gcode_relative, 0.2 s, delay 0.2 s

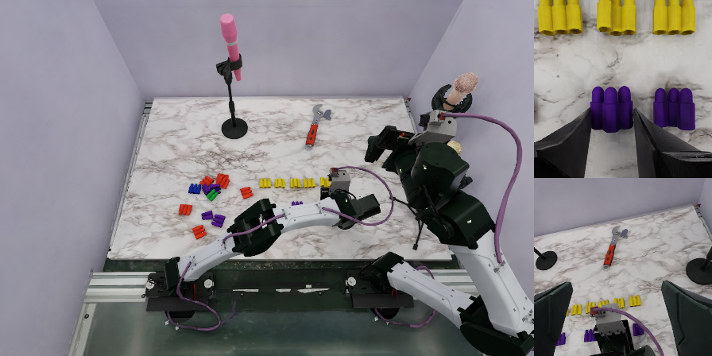R 242 -251 403, 99 -4 -15, -7 -98 -18, 87. L 256 -175 34, 76 3 -65, 2 -100 -2, 38. Camera -174 46 947, 51 -1 -86, -1 -100 0

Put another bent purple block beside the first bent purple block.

T2 G91 G1 X0.0 Y0.0 Z-1.8 A0.0 B0.0 C0.0 S20.9
